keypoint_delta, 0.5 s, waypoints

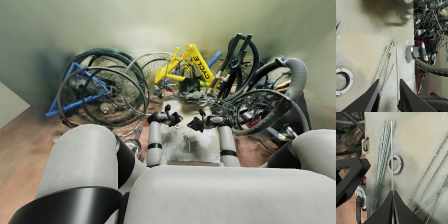R 145 595 445, -62 65 45, 71 70 -4, 1. L 93 582 487, 69 53 48, 63 -78 -4, 23. Base. Camera 935, 0 72 69, 100 0 0

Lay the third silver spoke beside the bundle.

R488498505496493501488488501 L504500496502493502499502501
